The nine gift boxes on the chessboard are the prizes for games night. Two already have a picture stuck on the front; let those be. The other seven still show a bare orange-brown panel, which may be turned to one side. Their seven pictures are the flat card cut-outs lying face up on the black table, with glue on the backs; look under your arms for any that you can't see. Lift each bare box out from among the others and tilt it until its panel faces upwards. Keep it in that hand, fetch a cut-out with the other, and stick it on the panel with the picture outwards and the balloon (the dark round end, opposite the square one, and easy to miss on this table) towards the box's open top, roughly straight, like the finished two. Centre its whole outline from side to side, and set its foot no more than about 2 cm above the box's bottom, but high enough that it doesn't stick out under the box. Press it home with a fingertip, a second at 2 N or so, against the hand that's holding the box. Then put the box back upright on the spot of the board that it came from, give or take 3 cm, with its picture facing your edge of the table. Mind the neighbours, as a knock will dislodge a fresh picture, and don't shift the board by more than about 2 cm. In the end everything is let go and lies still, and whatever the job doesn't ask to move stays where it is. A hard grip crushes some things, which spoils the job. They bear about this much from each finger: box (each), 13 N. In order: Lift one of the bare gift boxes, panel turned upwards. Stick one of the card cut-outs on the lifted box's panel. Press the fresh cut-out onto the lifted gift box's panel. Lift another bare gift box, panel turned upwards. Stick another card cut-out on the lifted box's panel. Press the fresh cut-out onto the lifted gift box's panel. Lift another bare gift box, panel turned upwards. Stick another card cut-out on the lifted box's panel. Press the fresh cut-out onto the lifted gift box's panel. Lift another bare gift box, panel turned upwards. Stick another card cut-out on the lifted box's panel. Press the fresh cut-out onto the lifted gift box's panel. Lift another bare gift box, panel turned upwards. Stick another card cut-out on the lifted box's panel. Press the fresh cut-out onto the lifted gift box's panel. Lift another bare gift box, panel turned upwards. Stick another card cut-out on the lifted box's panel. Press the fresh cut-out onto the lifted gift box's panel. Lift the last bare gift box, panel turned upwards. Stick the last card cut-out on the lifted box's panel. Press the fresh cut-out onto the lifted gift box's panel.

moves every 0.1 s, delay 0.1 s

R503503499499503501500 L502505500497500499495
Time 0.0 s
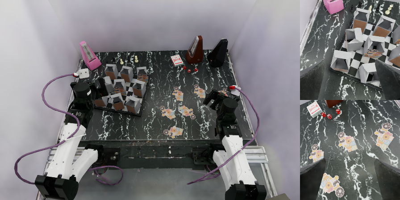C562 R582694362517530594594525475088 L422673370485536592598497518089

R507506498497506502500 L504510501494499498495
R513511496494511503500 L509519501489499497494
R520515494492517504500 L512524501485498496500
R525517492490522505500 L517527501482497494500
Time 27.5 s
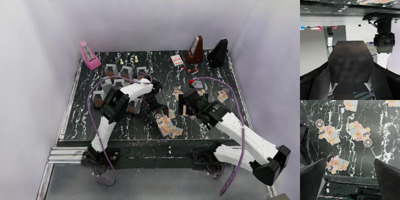C562 R544692347496574567600504501088 L510712330536560429591494541062

R501496535505506510500 L498510513516508502500
R509500540505510509500 L498510516518509502500
R503498534506506509500 L499509513515508501500
R503498534507506509500 L496507513516508502500
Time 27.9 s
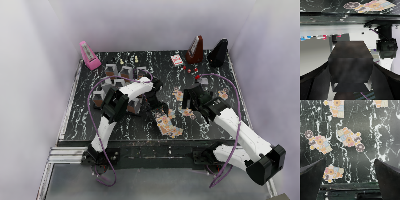C562 R550695353504575566599504489088 L509713333533567433593491537062

R505497536507506509500 L494505513517508502500
R513499542507510508500 L493502515519508502500
R507498537507506508500 L496499513517507501500
R507498537508506507500 L494493513518507500500
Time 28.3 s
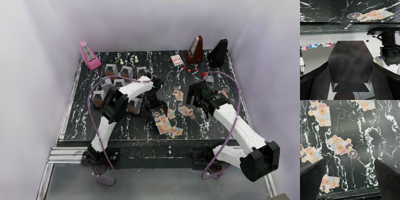C562 R560700359514577562597503475088 L507716336527575440595490530062

R510498538509506507500 L492486513521507500500
R517500543509509507500 L489481514523507499500
R511498538509506507500 L492482512520506499500
R511499538509506506500 L488483511519505500500
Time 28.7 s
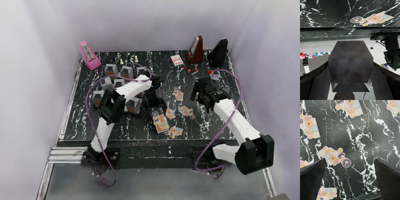C562 R568704364522578559593501463088 L504713338524583449596487524062

R513499539510506506500 L483486510519505502500
R521502543509509506500 L479486510520505503500
R515498539510506506500 L483488509517505503500
R515497540511506505500 L480486511519504502500
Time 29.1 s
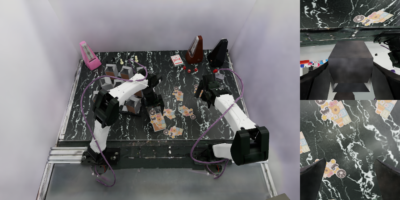C562 R577709368529579553588499453088 L500708340522589460597485519062

R516494543512506505500 L476487513519504503500
R524497547512509505500 L471485513521503504500
R518493543512507504500 L477486514518503502500
R519490546514507504500 L475486516519502502500
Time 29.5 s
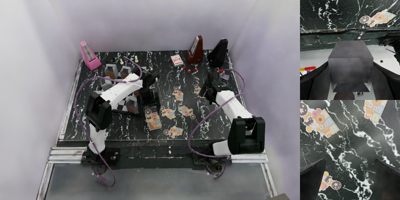C562 R585715371535581547583497444088 L495703341519594471598484514062

R522487549516507503500 L472487517519502503500
R531491552516510503500 L467487518521502504500
R524490547515508503500 L474488517518501503500
R524492546515508502500 L474486517519502502500
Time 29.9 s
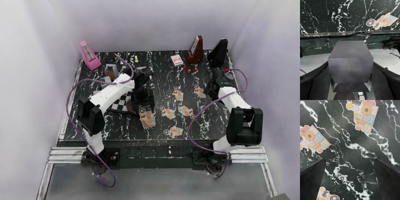C562 R594720375539582542577496436088 L487699342518597483598484511062

R526492546515509502500 L473487518520501503500
R535495549515511502500 L468487519521501503500
R529492544514510501500 L475489519518501503500
R528493543514509501500 L473485522521501502500
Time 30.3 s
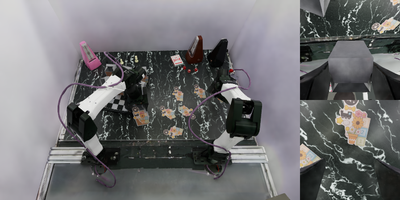C562 R602725379542583537571496429088 L479694344517599496598484509062

R528494543514509501500 L469484525524501503500
R527492542515509501500 L471487523522501503500
R527493540514509501500 L467483527525500503500
R523491538514508500500 L467481530528500503500
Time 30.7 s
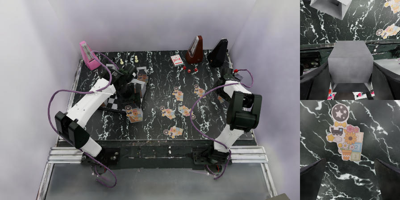C562 R609729382545584532565495424088 L471689347517598511598482506062

R517486538515505500500 L473487528523500503500
R513484535515504499500 L471486532526499504500
R509483532515503499500 L470484537528499504500
R507482532515502499500 L476489534523499504500
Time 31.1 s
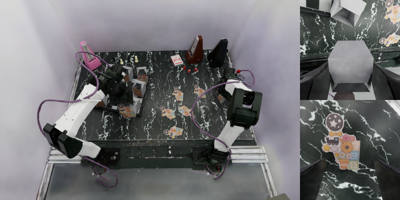C562 R613731383546584530561495421088 L462685350517595528598482503062

R507482532515502500500 L473485538526499504500
R507482532514501500500 L473484543529499504500
R506484529513501500500 L469487547531498505500
R504488523511500500500 L469486548532498506500
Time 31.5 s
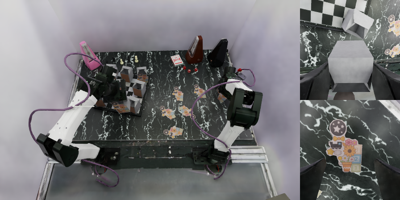C562 R614729386547582534560498420088 L454683356515589544599483501062

R500494514507500501500 L477484545529499506500
R498498508504499501500 L482489541525499506500
R498500504 L485493537522499506500
R498501501 L485496533519498505500
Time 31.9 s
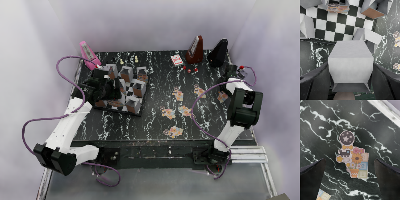C562 R615726391548578539559504420088 L447683363512579559599486498062

R498501499 L486494530518498505500
R499502498 L488490529517498504500
R499502497 L490490526516498503500
R499502497 L491492524515497503500
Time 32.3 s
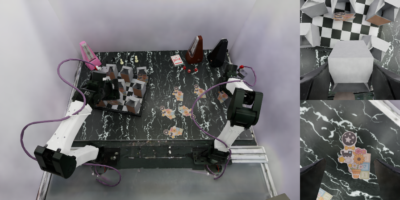C562 R615726392547578541560505420088 L444686366511575565599489496062

R500502497 L492494523514497503500
R500502497 L492494522513497503500
R500502497 L493491521513497503500
R500502497 L493488520512497502500
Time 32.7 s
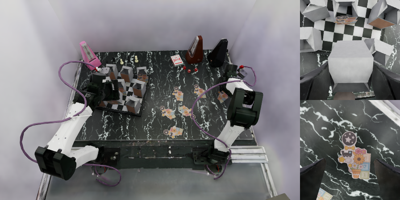C562 R615726392547578541560505420088 L443689367510573568599490495062

R500502497 L494486518511497502500
R500502498 L495486518510497502500
R499502498 L495487517510496502500
R500502498 L495487516509496502500
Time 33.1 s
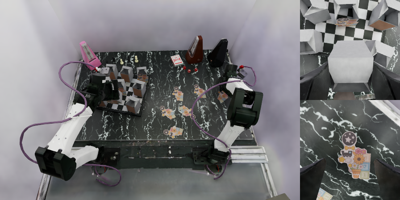C562 R615726392547578541560505420088 L443688368510571569599491495062

R500501498 L496488515508497501500
R499501498 L498491512507498501500
R500502498 L499493508505499500500
R500501498 L500496505
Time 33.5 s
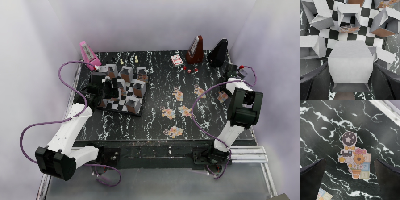C562 R615726392547578541560505420088 L442686371507567574600493497062

R500501498
R500501498
R500501498 L500502498
R500501498 L500503498
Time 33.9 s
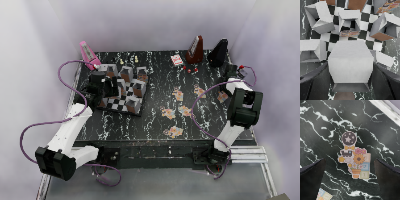C562 R615726391547578540560505420088 L442685373507565576600493498062

L500502498
L500502499
L500500499
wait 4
L501511501496500501500
L502521503492500502500
L503536505487500503500
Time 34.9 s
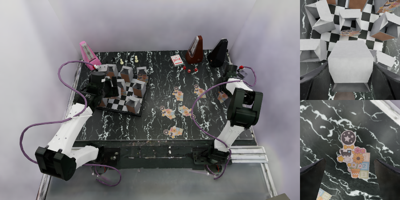C562 R615727391547579540560505420088 L441686373506566575600493498062

L503548506483500505500
L503543505485500504500
L502541502486500504500
L502536500487501503500
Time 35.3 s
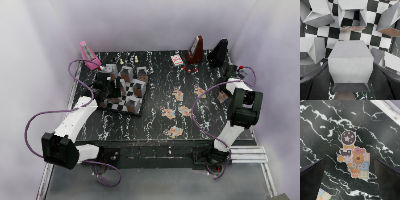C562 R615727391547579540560505420088 L442697375503576565600497499062

L502534499488501503500
L502533499488501503500
L501528498490500503500
L501524497491500502500
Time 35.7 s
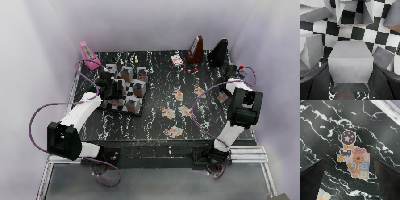C562 R615727391547579540560505420088 L442706375501582557600500499062

L501520497493500502500
L501515497494500501500
L501514497495500501500
L501514497495500501500
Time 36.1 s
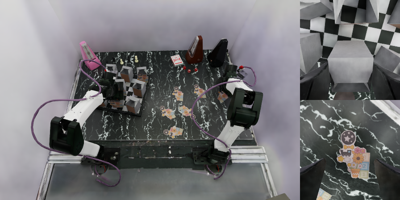C562 R615727391547579540560505420088 L442710375500585553600501499062

L501515497494500502500
L501515497494500501500
L501514497494500501500
L501512496495500501500
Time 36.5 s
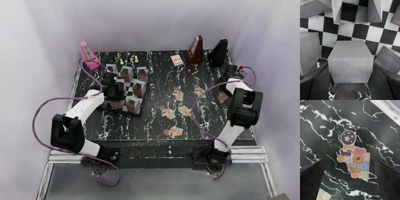C562 R615727391547579540560505420088 L442713375499587550600502499062

L501510497496500501500
L501508497497500501500
L501507497497500501500
L501507497497500501500
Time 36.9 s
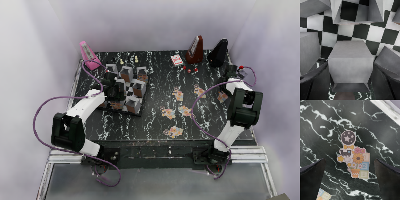C562 R615727391547579540560505420088 L442714375499587549600502499062

L502507497497500500500
L502507497497501500500
L502506497
L501504497
L501503497
L501502497
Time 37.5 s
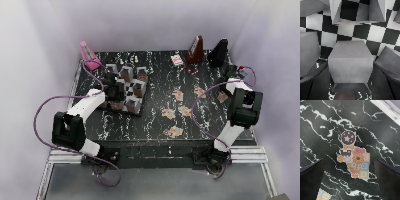C562 R615727391547579540560505420088 L442715375498588548600502499062

L501502497
L500502497
L500502498
L500502498
L500502498
L500502498
L500502498
L501502498
L500502498
L500502498
L500502498
L500502498499500500519
L500502498499500500519
L499501499499499501515
L500494505
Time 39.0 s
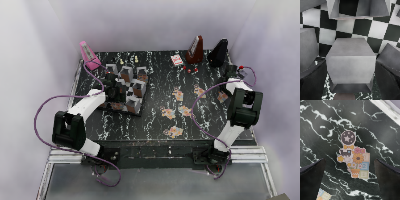C562 R615727391547579540560505420088 L442718373499590544600503498079

L500491508504499500500
L500491508505499500500
L501491508505499499500
L501490508505499499500
L501490508505499499500
L501484508507499499500
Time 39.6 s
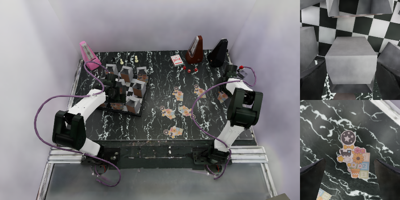C562 R615727391547579540560505420088 L442718373498590544600503498080

L501478507508499498500
L500465506512499497500
L500456505515499496500
L500448502518499496500
